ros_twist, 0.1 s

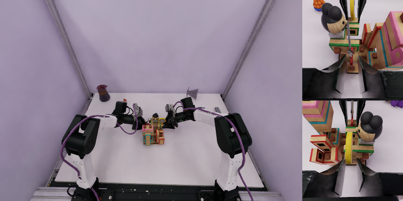R 368 -49 105, -4 94 -35, 100 4 -1, 23. L 366 58 101, 3 -97 -24, -100 -3 1, 24. Camera -126 16 825, 70 2 -71, 2 -100 -1

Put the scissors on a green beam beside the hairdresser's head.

right_twist: {linear: {x: 0.003, y: -0.005, z: 0.000}, angular: {x: 0.00, y: 0.00, z: 0.00}}
right_gripper: {position: 0.000}
left_twist: {linear: {x: 0.002, y: -0.006, z: -0.002}, angular: {x: -0.01, y: -0.04, z: -0.01}}
left_gripper: {position: 0.000}
